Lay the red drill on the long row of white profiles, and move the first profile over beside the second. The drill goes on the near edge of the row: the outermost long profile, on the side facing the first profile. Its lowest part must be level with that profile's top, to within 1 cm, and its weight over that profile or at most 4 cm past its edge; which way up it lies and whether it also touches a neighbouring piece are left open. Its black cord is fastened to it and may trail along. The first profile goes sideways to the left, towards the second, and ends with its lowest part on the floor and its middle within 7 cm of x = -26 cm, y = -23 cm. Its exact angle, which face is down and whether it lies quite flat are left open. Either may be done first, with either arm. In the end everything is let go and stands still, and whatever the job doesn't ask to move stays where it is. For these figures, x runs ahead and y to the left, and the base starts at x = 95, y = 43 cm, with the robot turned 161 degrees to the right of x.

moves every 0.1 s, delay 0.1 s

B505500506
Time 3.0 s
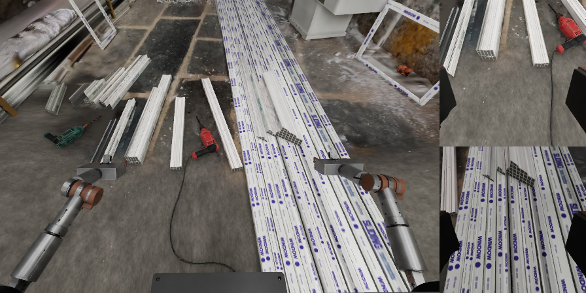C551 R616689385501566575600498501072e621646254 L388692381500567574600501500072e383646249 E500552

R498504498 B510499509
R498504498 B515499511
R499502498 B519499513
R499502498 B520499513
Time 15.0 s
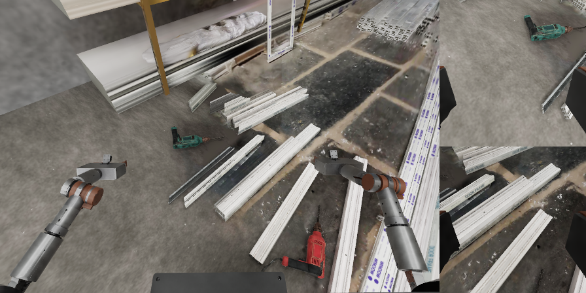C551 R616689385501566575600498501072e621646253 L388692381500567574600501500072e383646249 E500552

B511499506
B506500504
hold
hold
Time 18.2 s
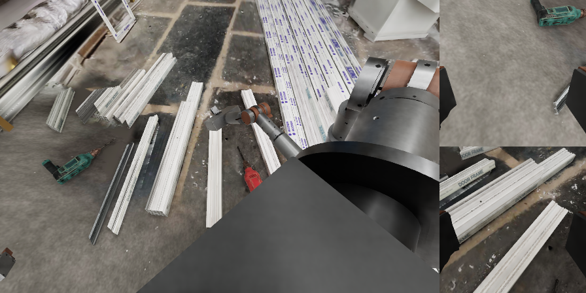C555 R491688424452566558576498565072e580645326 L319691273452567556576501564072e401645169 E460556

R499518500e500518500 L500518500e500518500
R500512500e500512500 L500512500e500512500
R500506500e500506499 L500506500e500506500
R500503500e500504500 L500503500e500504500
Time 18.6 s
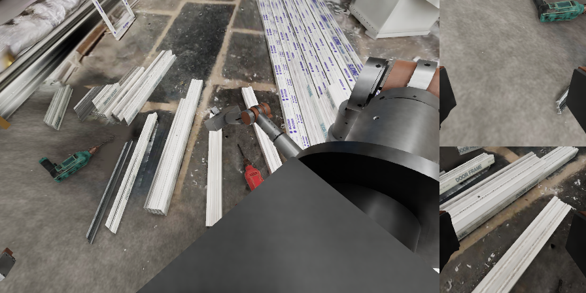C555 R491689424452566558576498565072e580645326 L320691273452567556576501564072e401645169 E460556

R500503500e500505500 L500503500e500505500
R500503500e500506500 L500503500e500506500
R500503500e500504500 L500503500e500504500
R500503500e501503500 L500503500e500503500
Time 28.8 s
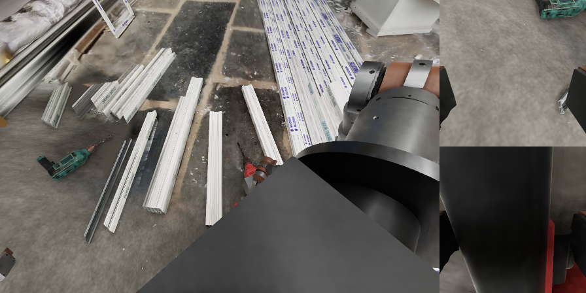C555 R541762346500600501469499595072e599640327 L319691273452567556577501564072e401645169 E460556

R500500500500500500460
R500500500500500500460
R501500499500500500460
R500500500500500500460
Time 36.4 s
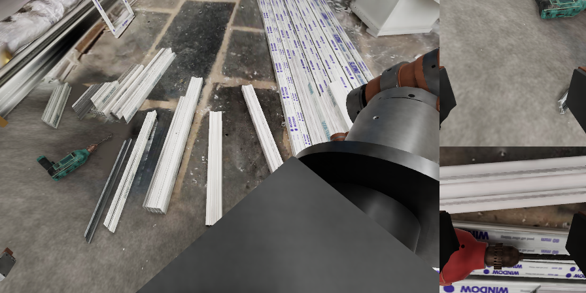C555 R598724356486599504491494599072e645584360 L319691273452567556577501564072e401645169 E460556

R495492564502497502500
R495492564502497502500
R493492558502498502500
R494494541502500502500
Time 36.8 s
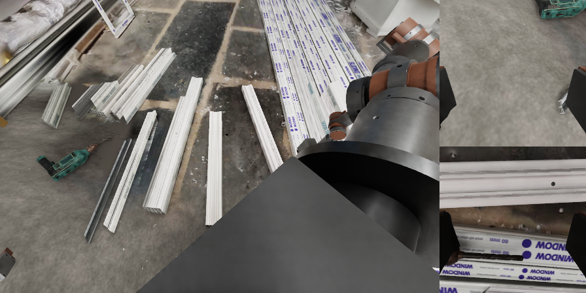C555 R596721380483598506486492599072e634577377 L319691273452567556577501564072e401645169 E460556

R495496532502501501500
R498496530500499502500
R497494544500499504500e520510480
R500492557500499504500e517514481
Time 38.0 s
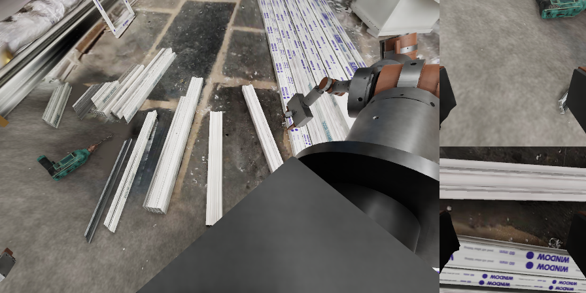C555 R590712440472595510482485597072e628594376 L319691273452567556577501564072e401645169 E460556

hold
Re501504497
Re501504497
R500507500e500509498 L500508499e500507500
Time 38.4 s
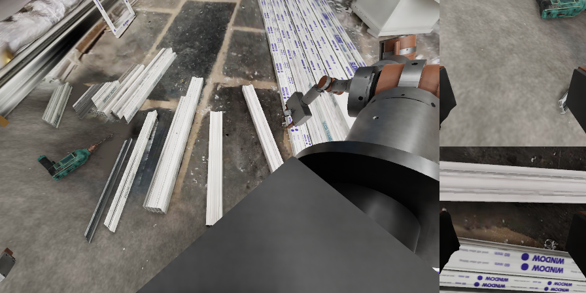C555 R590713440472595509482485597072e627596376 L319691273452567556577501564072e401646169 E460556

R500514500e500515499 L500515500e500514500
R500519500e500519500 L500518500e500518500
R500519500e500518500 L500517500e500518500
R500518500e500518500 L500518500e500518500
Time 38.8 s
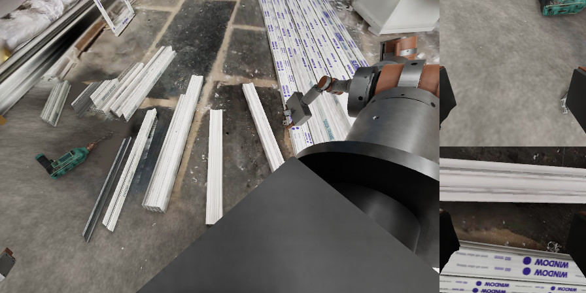C555 R590713440472596509482485597072e627595375 L319691273452567556577501564072e401645169 E460556

R500518500e500518500 L500518500e500518500
R500518500e500518500 L500518500e500518500
R500518500e500518500 L500518500e500518500
R500518500e500518500 L500518500e500518500
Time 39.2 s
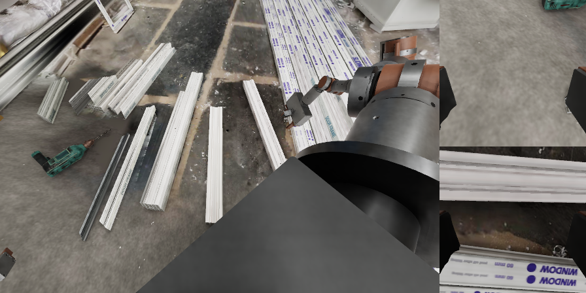C555 R590713440472596509482485597072e627595375 L319691273452567556577501564072e401645169 E460556

R500518500e500518500 L500518500e500518500
R500518500e500518500 L500518500e500518500
R500518500e500518500 L500518500e500518500
R500518500e500518500 L500518500e500518500
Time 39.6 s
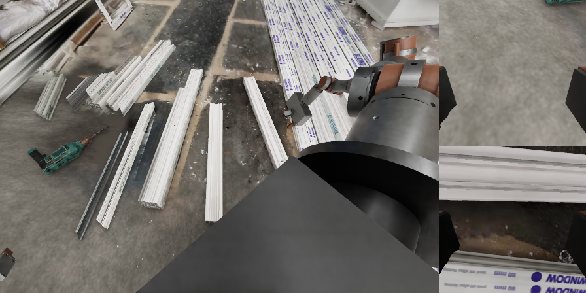C555 R590713440472596509482485597072e627595375 L319691273452567556577501564072e401645169 E460556

R500518500e500518500 L500518500e500518500
R500518500e500518500 L500518500e500518500
R500518500e500518500 L500518500e500518500
R500512500e500512500 L500512500e500512500
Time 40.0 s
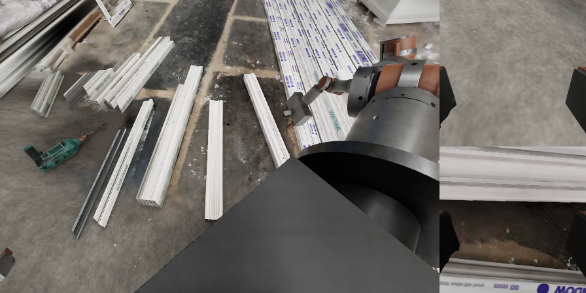C555 R590713440472596509482485597072e627594375 L319691273452567556577501564072e401644169 E460556

R500506500e500506500 L500506500e500506500
R500503500e501503500 L500503500e500504500
R500502500e501503500 L500503500e500504500
R500503500e502503500 L500503500e499505500
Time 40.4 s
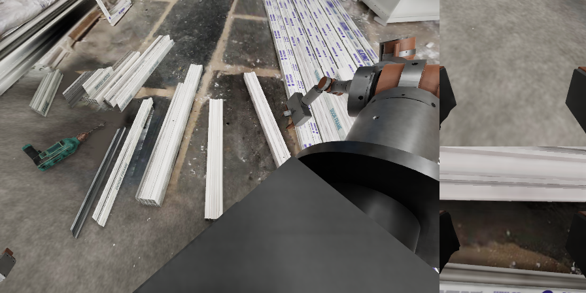C555 R590714439472596509482485597072e627596375 L319692273452567556577501564072e401645169 E460556

R500503500e502503501 L500503500e499506500
R500504500e501503500 L500503500e500505500
R500502500e501503500 L500503500e500504500
R500502500e501503500 L500503500e500504500
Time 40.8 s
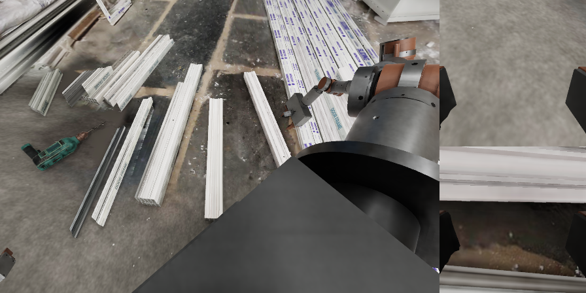C555 R590714439472596509482485597072e627596375 L319691273452567556577501564072e401645169 E460556

R500503500e502503501 L500503500e500505500
R500503500e502503501 L500503500e500506500
R501504500e501503500 L500503500e500505500
R500503500e500503500 L500503500e500503500
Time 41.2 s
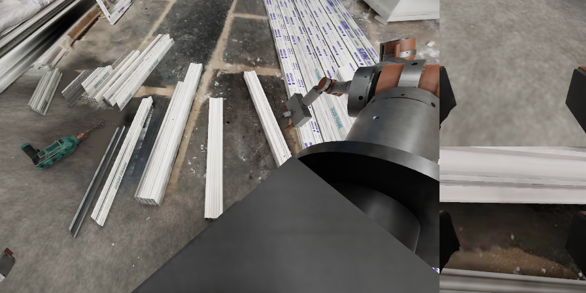C555 R590714439472596509482486597072e627596375 L319691273452567556577501564072e401645169 E460556

R499502500e501503500 L500503500e499504500
R500503500e502503500 L500503500e500505500
R500503500e502503501 L500503500e500506500
R500504500e501503501 L500503500e500505500
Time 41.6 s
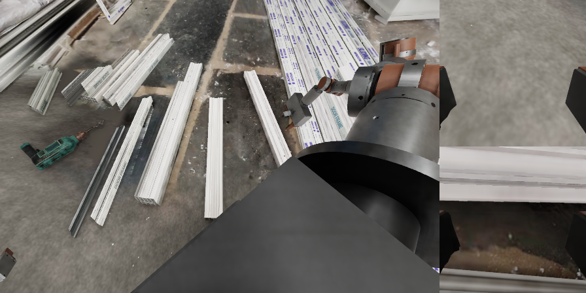C555 R590714439472595509482486597072e627596375 L319691273452567556577501564072e401644169 E460556

R500503500e500502500 L500503500e500504500
R500502500e501503500 L500503500e500505500
Re502502500 Le499505500
Re501501500 Le500503500
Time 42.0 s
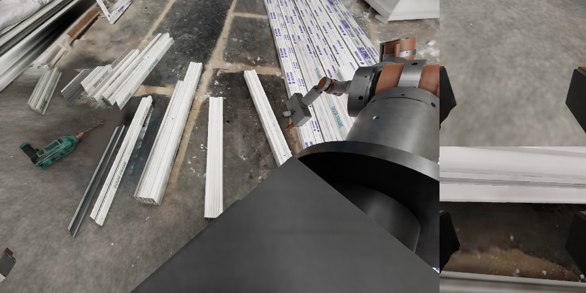C555 R590714438472595509482486597072e627596375 L319691273452567556577501564072e401644169 E460556

Re500500500 Le500500500
Re500501500 Le500500500
Re499501500 Le500500500
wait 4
R502511501
R504520502
R500525502
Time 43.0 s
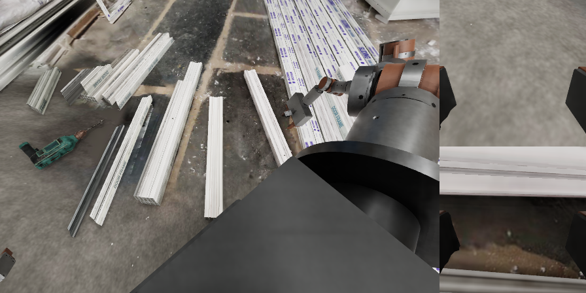C555 R592717440472596509482485597072e624600374 L319691273452567556577501564072e401645169 E460556

R498527502
R496523501
R496518500
R495509500
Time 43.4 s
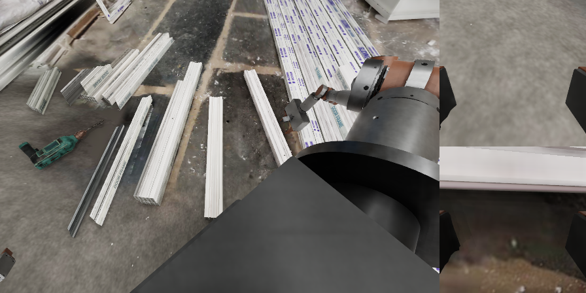C555 R592726440472596509482485597072e617609373 L319691273452567556577501564072e401645169 E460556

R493502500
R494500499
R494501499
R494501499
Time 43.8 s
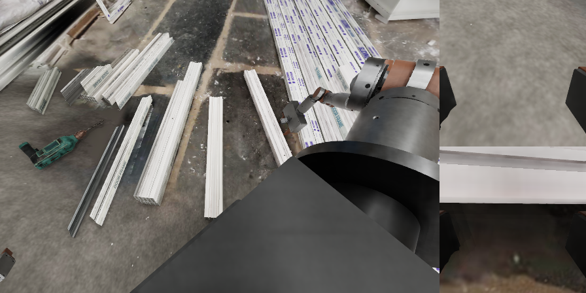C555 R589727440471595509482485597072e615610373 L319691273452567556577501564072e401645169 E460556

R494500499
R494500499
R494500499
R494500499
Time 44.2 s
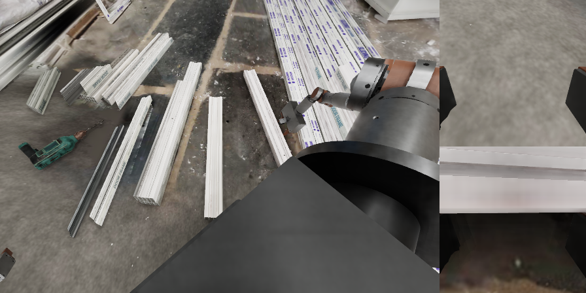C555 R587727439472596509483485597072e615610373 L319691273452567556577501564072e401645169 E460556

R493500499500501500500
R491500499
R490500498
R488501498500501501500
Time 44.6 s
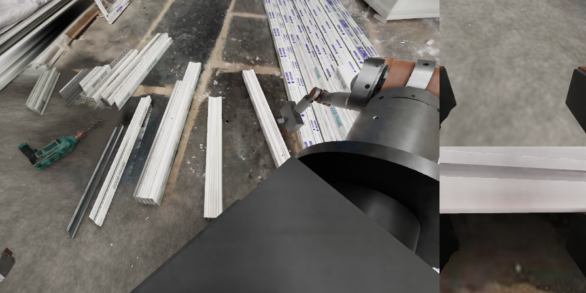C555 R585727439473596510483485597072e616609373 L319691273452567556577501564072e401645169 E460556

R487500499
R485500498500502500500
R484500497
R484500498
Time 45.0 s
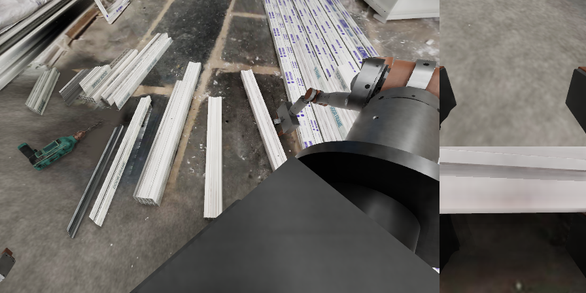C555 R579727438473596511485485598072e615609373 L319691273452567556577501564072e401645169 E460556

R484500498500501500500
R484500498
R485500498500501501500e498504498
R485500498500501501500e498505498
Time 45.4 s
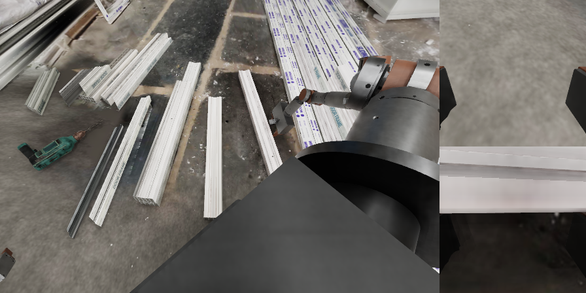C555 R573727437473596511486485598072e615609374 L319691273452567556577501564072e401645169 E460556

R484500497500502500500
R484500498
R484500498
R484500498500501501500
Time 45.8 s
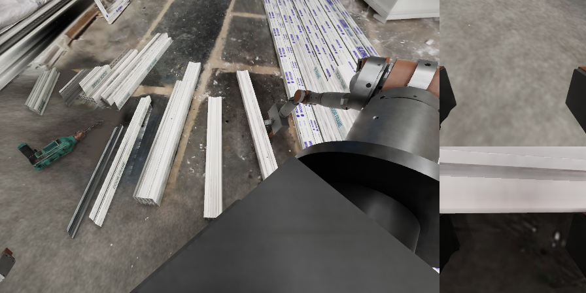C555 R567727436473596511488485598072e614609374 L319691273452567556577501564072e401645169 E460556

R483500498
R484500498500502500500
R484500499
R484500498500501500500
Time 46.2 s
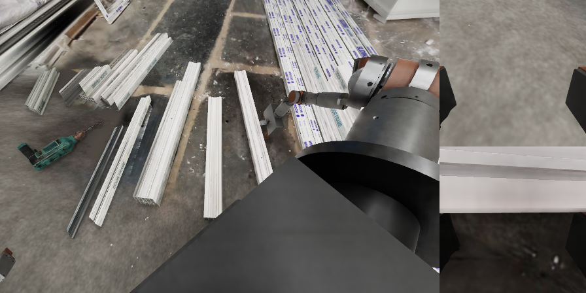C555 R561727435474596512491485598072e612610375 L319691273452567556577501564072e401645169 E460556

R484500498
R483499498500502501500
R483499498
R484500498
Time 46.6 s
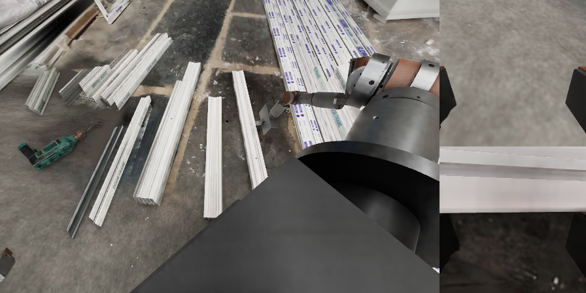C555 R554727434473596513493485599072e609610376 L319691273452567556577501564072e401645169 E460556

R484500499500501500500
R484500499500502500500
R483500498
R483500498
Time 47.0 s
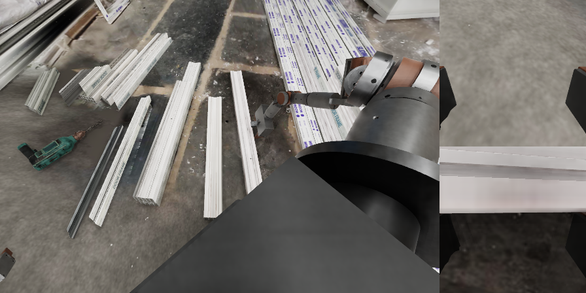C555 R548727433474596513495485599072e607611376 L319691273452567556577501564072e401645169 E460556

R484499498500501500500
R485499498
R487500499500501501500e495506497
R492500499e497506497
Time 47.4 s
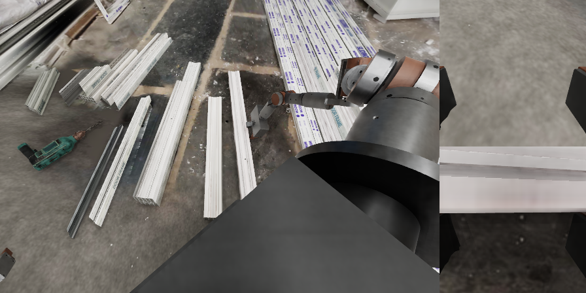C555 R543727433474596513496485599072e604612377 L319691273452567556577501564072e401645169 E460556

R497500499
hold
hold
R496500500
R494500500
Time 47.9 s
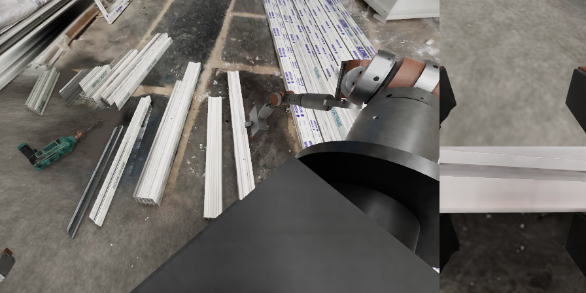C555 R542727432474596513496485599072e604613376 L319691273452567556577501564072e401645169 E460556

R492500500500501500500
R491500500
R489500500500502500500
R488500500
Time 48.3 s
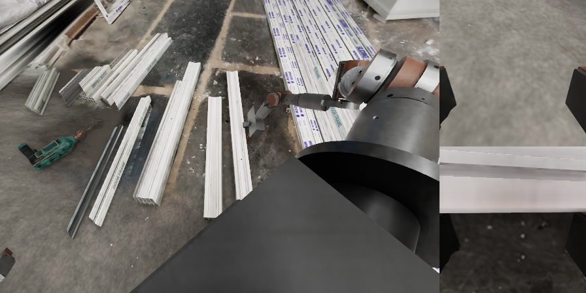C555 R539727432475596514497485599072e601614376 L319691273452567556577501564072e401645169 E460556

R486500500
R486500500500501501500
R487500500
R489500500500502500500
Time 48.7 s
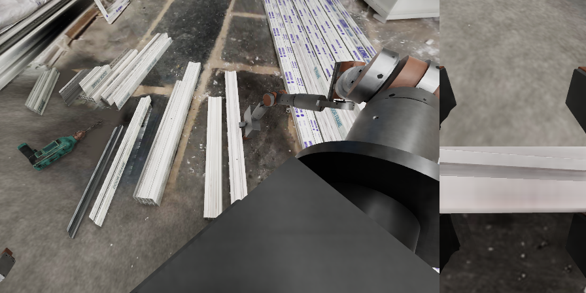C555 R533727432474596514499485599072e599615377 L319691273452567556577501564072e401645169 E460556

R491499500
R492499500
R496500500
R498500500
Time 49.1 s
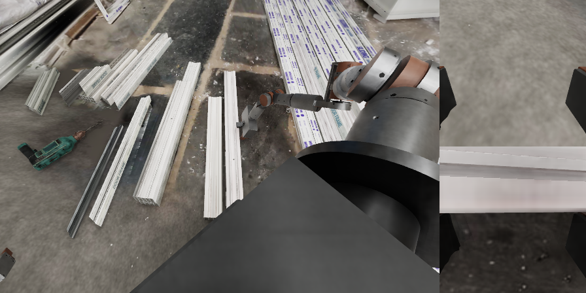C555 R531727432475596514500485599072e598615377 L319691273452567556577501564072e401645169 E460556

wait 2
R508494500
R518487500
R524471500
R526459501
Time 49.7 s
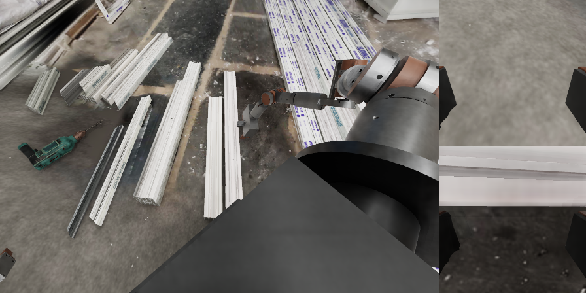C555 R534721431473595514501486599072e604609379 L319691273452567556577501564072e401645169 E460556

R526452501
R525449501
R523452501
R521456501
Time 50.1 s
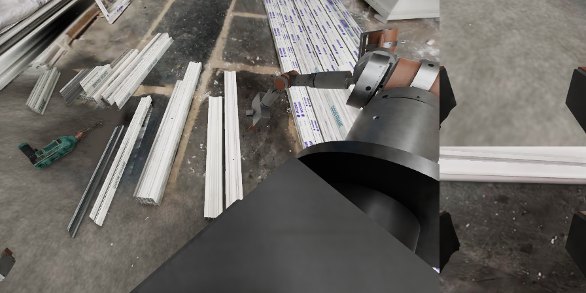C555 R543700431472595514501486599072e617591385 L319691273452567556577501564072e401645169 E460556

R513476501
R507495501
hold
hold
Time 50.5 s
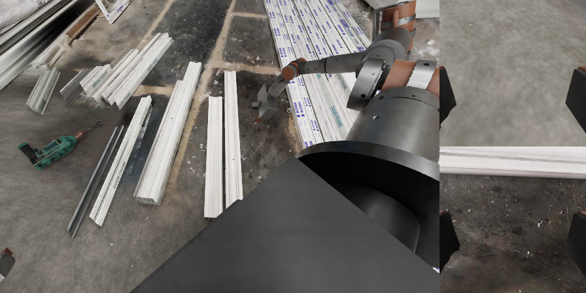C555 R547693433473595515501485599072e621580388 L319691273452567556577501564072e401645169 E460556

hold
hold
hold
hold
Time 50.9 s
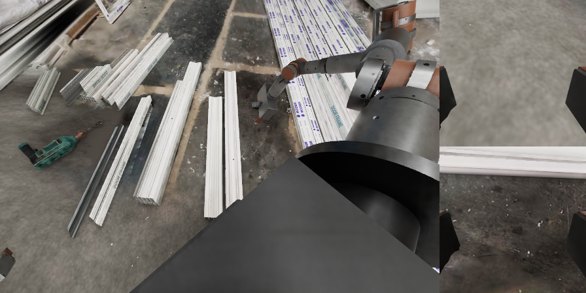C555 R547693433473595515501485599072e621580388 L319691273452567556577501564072e401645169 E460556

hold
hold
hold
hold
